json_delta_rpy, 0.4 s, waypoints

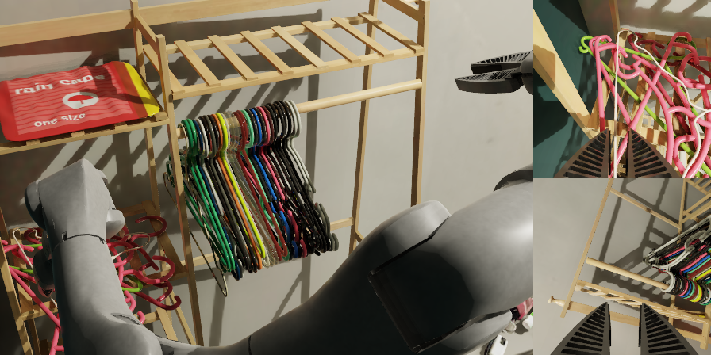R 366 -262 394, 91 5 -40, -16 96 -23, 37. L 681 357 54, 58 5 -82, -2 -100 -8, 20. Camera -220 573 824, 68 -50 -54, -59 -81 0

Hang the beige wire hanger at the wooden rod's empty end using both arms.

{"right": {"grip": 0.32}, "left": {"position": {"x": 11.6, "y": 4.7, "z": 3.5}, "rotation": {"roll": 1.8, "pitch": 0.3, "yaw": -0.5}}}
